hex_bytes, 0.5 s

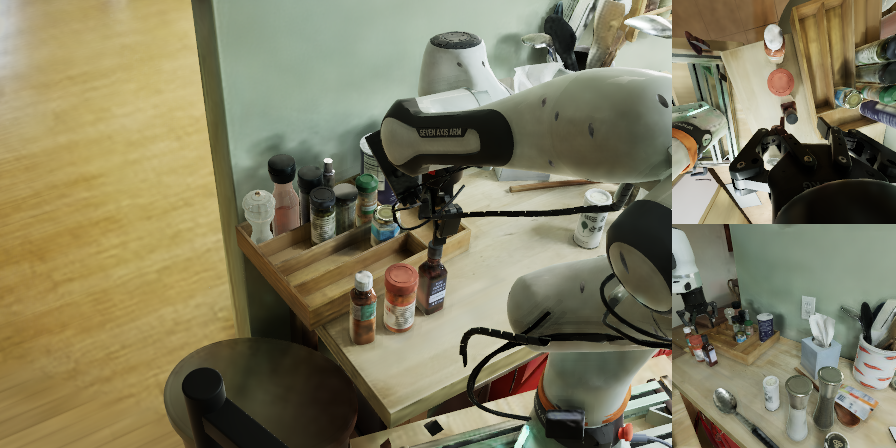R 150 808 918, -1 100 4, -28 -4 96, 61. Camera 984, 0 66 75, 100 1 0

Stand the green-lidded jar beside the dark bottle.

890B6288C7FF80A67051B
